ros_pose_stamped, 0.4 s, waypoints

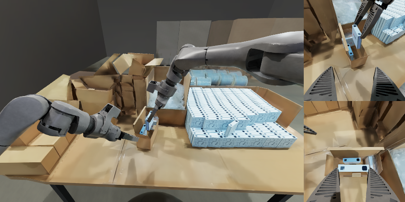R 471 36 202, 11 38 -92, 96 -27 1, 85. L 331 156 189, 56 -37 -74, -55 -83 0, 118. Base. Camera -119 24 649, 86 2 -51, 2 -100 0
right_pose: {position: {x: 0.4708, y: 0.0365, z: 0.2016}, orientation: {x: -0.782, y: -0.590, z: -0.163, w: 0.120}}
right_gripper: {position: 0.0848}
left_pose: {position: {x: 0.3308, y: 0.1558, z: 0.1895}, orientation: {x: 0.894, y: -0.270, z: 0.342, w: 0.105}}
left_gripper: {position: 0.1185}
base: {forward: 0.0000, left: 0.0000, turn_left: 0.000}

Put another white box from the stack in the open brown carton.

right_pose: {position: {x: 0.4694, y: 0.0508, z: 0.1960}, orientation: {x: -0.778, y: -0.595, z: -0.160, w: 0.123}}
right_gripper: {position: 0.0792}
base: {forward: -0.0001, left: -0.0002, turn_left: 0.000}
